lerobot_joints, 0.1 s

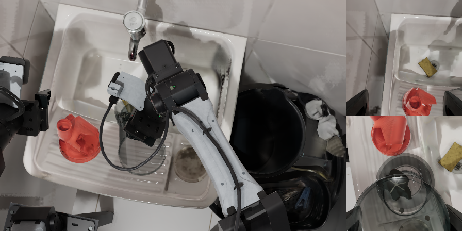R joints 38 109 94 -66 -27 -36, 265 69 141, -16 44 -88, 94 -19 -27, 78. L joints 11 56 70 -63 5 6, 253 265 269, 65 4 -76, 6 -100 0, 72. Camera 111 -35 1073, 18 4 -98, 19 -98 0
{"right_j1.pos": 37.7, "right_j2.pos": 108.7, "right_j3.pos": 94.0, "right_j4.pos": -66.2, "right_j5.pos": -26.9, "right_j6.pos": -35.6, "right_grip.pos": 79, "left_j1.pos": 11.3, "left_j2.pos": 56.2, "left_j3.pos": 69.9, "left_j4.pos": -62.9, "left_j5.pos": 5.1, "left_j6.pos": 6.0, "left_grip.pos": 73}

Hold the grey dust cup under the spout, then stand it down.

{"right_j1.pos": 38.0, "right_j2.pos": 109.4, "right_j3.pos": 92.9, "right_j4.pos": -66.7, "right_j5.pos": -28.1, "right_j6.pos": -35.6, "right_grip.pos": 61, "left_j1.pos": 11.3, "left_j2.pos": 56.2, "left_j3.pos": 69.9, "left_j4.pos": -62.9, "left_j5.pos": 5.1, "left_j6.pos": 6.0, "left_grip.pos": 74}
